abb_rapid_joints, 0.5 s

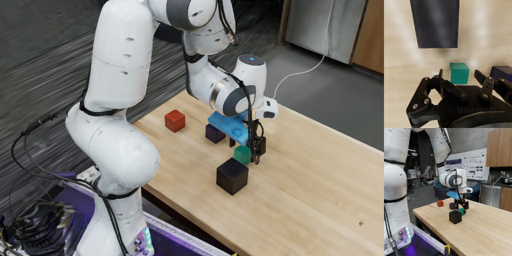R joints -18 13 0 -147 0 163 0, 424 -139 29, 0 0 -100, 32 95 0, 88. Camera -515 -486 969, 67 37 -64, 49 -87 0
MoveAbsJ [-18.4,13.4,0.2,-147.2,0.2,162.8,0.3], vmax, fine, tool0;
g_MoveTo 88.1;

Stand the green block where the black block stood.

MoveAbsJ [-18.6,14.4,0.4,-146.6,0.2,163.5,-0.2], vmax, fine, tool0;
g_MoveTo 88.6;
